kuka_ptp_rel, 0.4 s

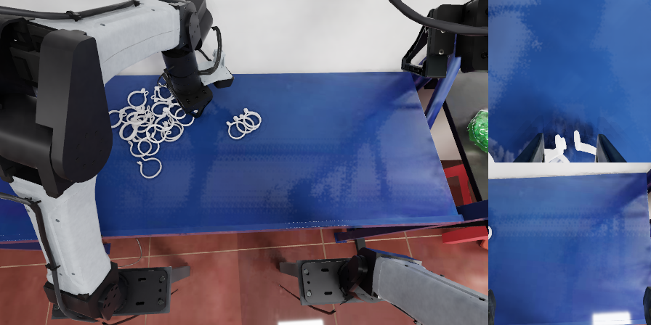R joints -13 77 97 -84 -6 -10, 271 -277 304, 45 0 -89, -2 -100 -1, 98. L joints -20 126 96 -60 0 38, 390 87 21, -1 0 -100, -85 -53 0, 36. Camera 51 -1 556, 34 -5 -94, -4 -100 3

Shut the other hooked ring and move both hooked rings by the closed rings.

L: PTP_REL {A1 -0.02, A2 0.40, A3 0.65, A4 -0.57, A5 0.12, A6 0.00}
L: GRIP(0.0)
